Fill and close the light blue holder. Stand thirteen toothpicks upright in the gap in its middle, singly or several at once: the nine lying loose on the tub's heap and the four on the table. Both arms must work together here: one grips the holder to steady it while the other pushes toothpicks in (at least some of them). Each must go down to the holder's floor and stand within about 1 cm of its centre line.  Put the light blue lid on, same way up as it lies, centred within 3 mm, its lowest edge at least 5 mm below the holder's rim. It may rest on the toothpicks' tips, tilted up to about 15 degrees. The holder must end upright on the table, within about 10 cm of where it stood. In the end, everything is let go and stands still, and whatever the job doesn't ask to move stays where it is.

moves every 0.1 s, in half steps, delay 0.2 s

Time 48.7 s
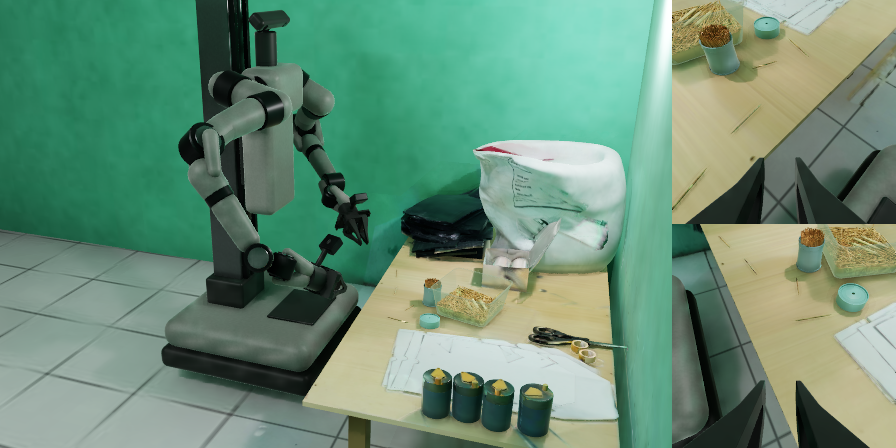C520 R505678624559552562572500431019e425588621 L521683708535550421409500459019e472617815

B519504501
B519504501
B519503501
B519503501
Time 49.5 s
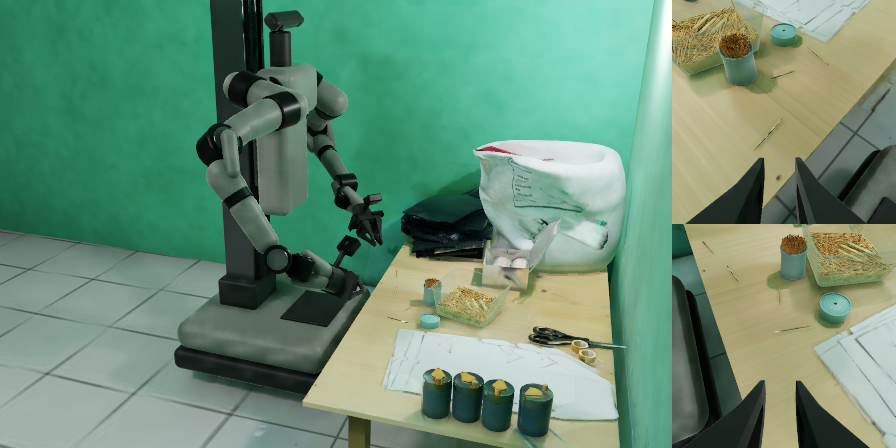C520 R515678622559552562572500431019e435588618 L531683706536550421409500459019e482617813

B519504500
B519503501
B519503501
B519503501
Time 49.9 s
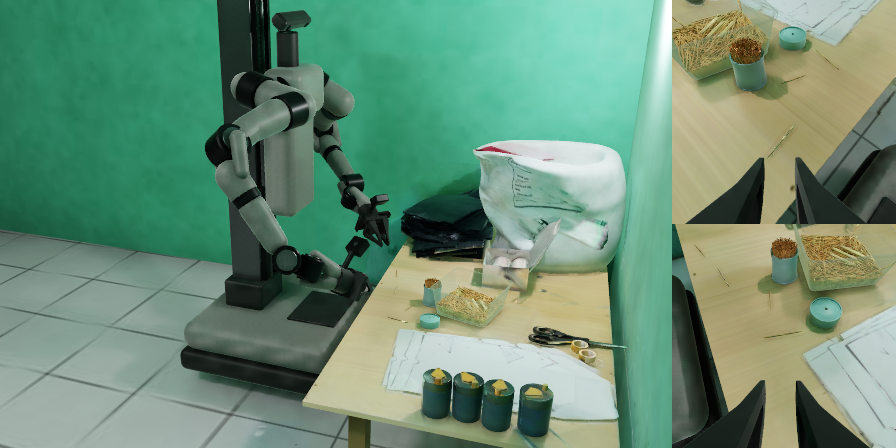C520 R520678621559552562572500431019e440588617 L536683705536550421409500459019e487617812

B519504501
B519504501
B519504501
B519504501
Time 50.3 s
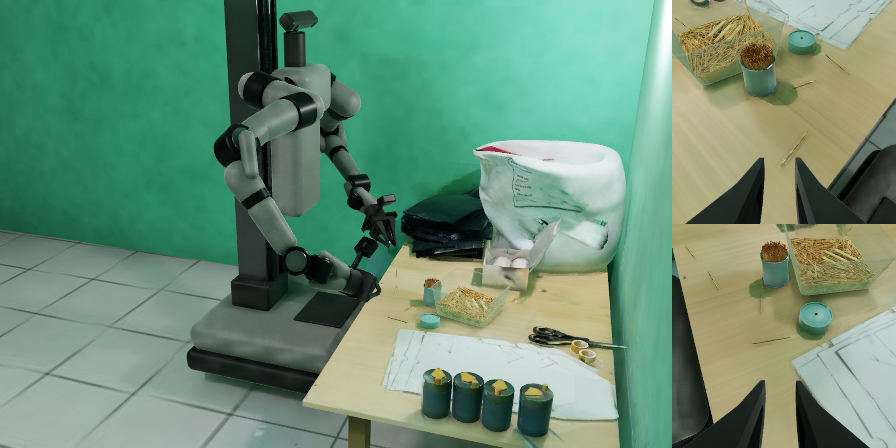C520 R526678620559552562572500431019e446588616 L542683704536550421409500458019e492617811

B520504501
B520503500
B520503500
B519503501
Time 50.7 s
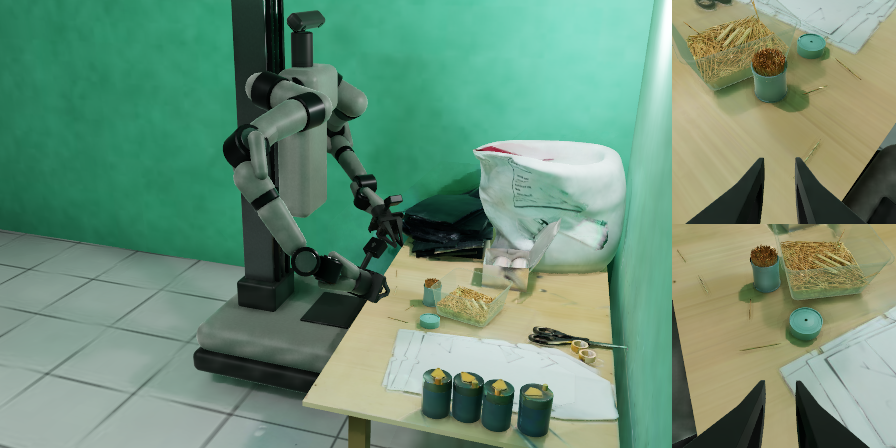C520 R530678619559552562573500431019e450588615 L546683703536550421409500458019e497617810

B519504501
B519504501
B519504501
B519504501
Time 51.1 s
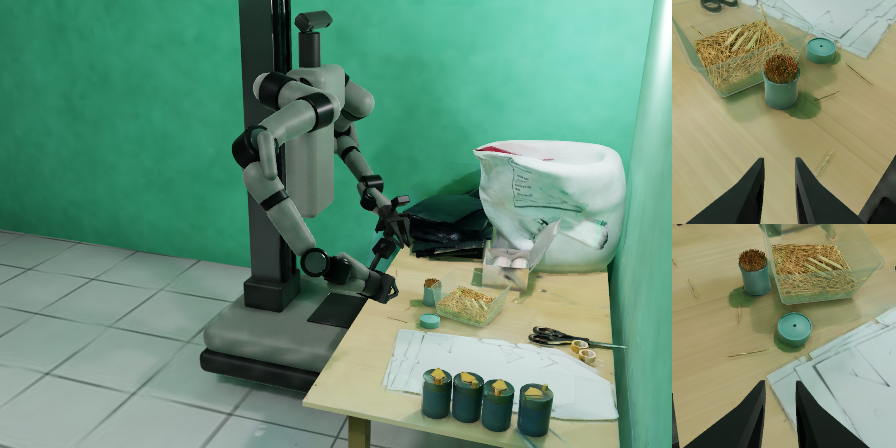C520 R535678618559552562573500431019e456588614 L551683702536550421409500458019e502617809

B519504501
B519503501
B519503501
B519503500
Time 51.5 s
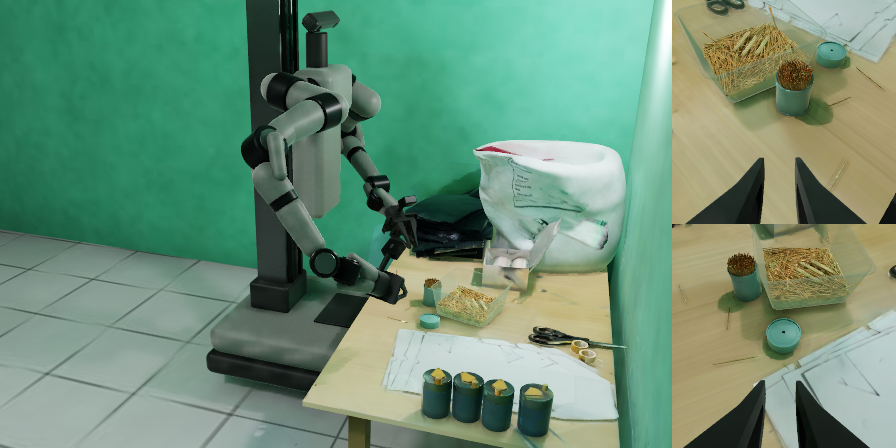C520 R541678618559552562573500431019e461588613 L556683702536550421409500458019e506617808

B519504500
B514503501
B509502500
B505501500
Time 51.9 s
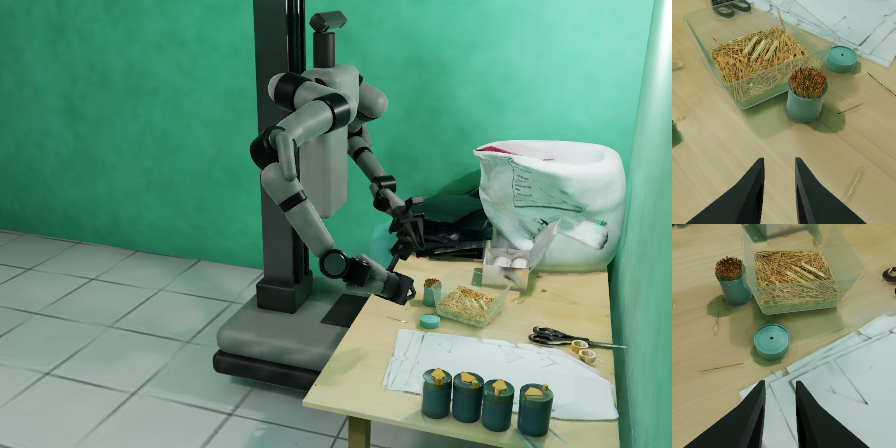C520 R546678617559552562573500431019e465588612 L561683701536550421409500458019e511617807

hold
hold
hold
hold
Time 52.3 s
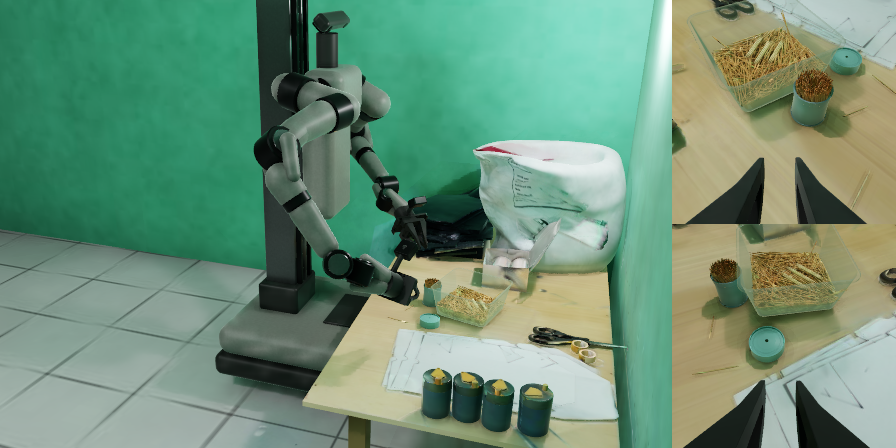C520 R546678616559552562573500432019e467588612 L562683700536550421409500458019e512617806

L495504504506504500500
L489510506511506502500
L480518509522512503500
L472518510527516503500
L473518514529518504500
L474522516534518505500e540484500
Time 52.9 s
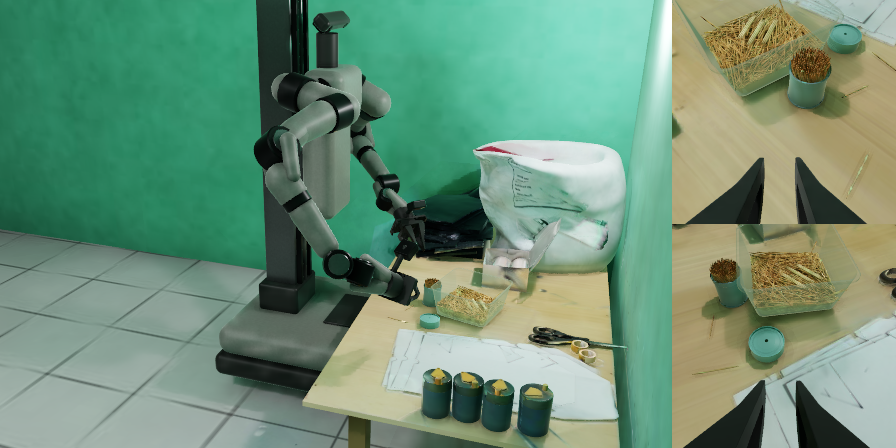C520 R546678616559552562573500432019e467588612 L559687702531561427407503463019e515616806

L473520514534520505500e543486495
L482518515532520501500
L488514515532518501500
L479510508531518504500
